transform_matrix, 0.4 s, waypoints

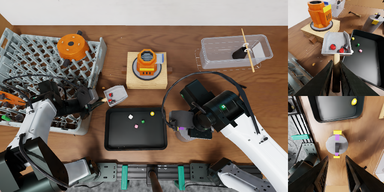R 166 -141 171, 0 -1 -100, 100 -9 0, 39. L 274 217 121, 35 -76 -55, -91 -42 0, 14. Camera 64 35 789, 33 1 -94, 1 -100 0
right matrix: 0.093 0.996 -0.003 0.166 0.996 -0.093 -0.007 -0.141 -0.007 -0.002 -1.000 0.171; gripper: 0.039
left matrix: 0.225 -0.909 0.350 0.274 -0.498 -0.416 -0.761 0.217 0.838 -0.003 -0.546 0.121; gripper: 0.014

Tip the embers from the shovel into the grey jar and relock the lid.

right matrix: 0.120 0.993 -0.004 0.168 0.993 -0.120 -0.006 -0.146 -0.006 -0.003 -1.000 0.141; gripper: 0.040
left matrix: 0.223 -0.909 0.351 0.275 -0.497 -0.416 -0.762 0.217 0.839 -0.004 -0.544 0.121; gripper: 0.000
